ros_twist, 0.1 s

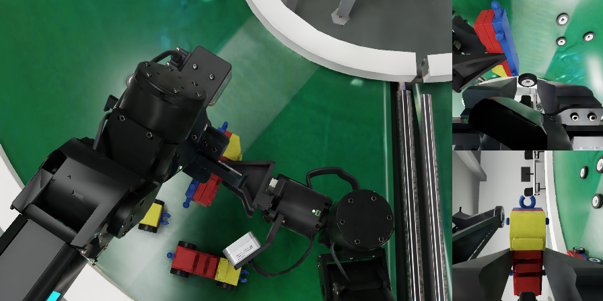R 452 63 136, 20 98 0, 0 0 -100, 31. L 488 94 179, 52 -17 -84, 31 95 0, 27. Camera 328 19 750, 24 6 -97, 24 -97 0

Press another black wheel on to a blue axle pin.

right_twist: {linear: {x: 0.000, y: 0.000, z: 0.000}, angular: {x: 0.00, y: 0.00, z: 0.00}}
right_gripper: {position: 0.017}
left_twist: {linear: {x: -0.010, y: -0.033, z: 0.014}, angular: {x: -0.01, y: 0.03, z: -0.07}}
left_gripper: {position: 0.014}
